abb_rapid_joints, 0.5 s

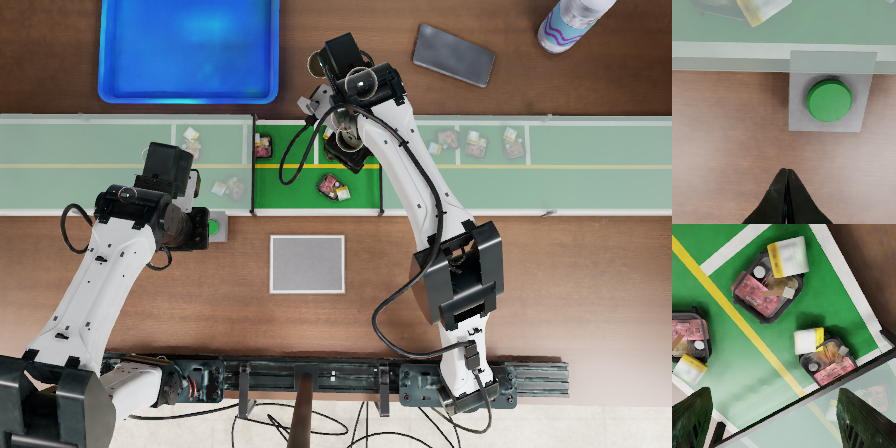R joints 24 128 114 -75 0 -31, 401 -66 113, 1 0 -100, 82 -58 1, 59. L joints -9 88 56 -59 -1 -11, 245 213 90, -2 0 -100, 2 -100 0, 0. Camera 157 -17 998, 12 -2 -99, 2 -100 2
T_ROB_R: MoveAbsJ [24.4,127.9,113.7,-75.1,-0.4,-31.2], vmax, fine, tool0;
T_ROB_R: g_MoveTo 59.2;
T_ROB_L: MoveAbsJ [-8.6,88.1,56.0,-58.9,-0.6,-10.6], vmax, fine, tool0;
T_ROB_L: g_MoveTo 0.0;

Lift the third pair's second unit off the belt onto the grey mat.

T_ROB_R: MoveAbsJ [23.2,129.1,113.1,-74.9,-0.4,-34.0], vmax, fine, tool0;
T_ROB_R: g_MoveTo 59.7;
